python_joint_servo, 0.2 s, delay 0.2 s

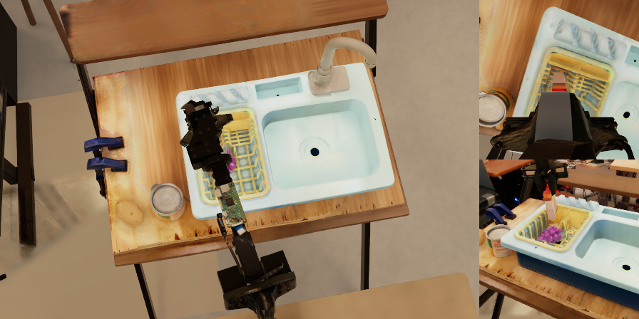R joints 9 13 -14 -6 77 -11, 397 43 158, 20 -6 -98, 33 -94 13, 10. Camera 0 51 1253, 30 -5 -95, -16 -99 0
arm.servo_j([0.161, 0.225, -0.246, -0.105, 1.347, -0.184])
arm.gripper.move(0.010)

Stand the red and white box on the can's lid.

arm.servo_j([0.166, 0.200, -0.242, -0.102, 1.344, -0.197])
arm.gripper.move(0.007)
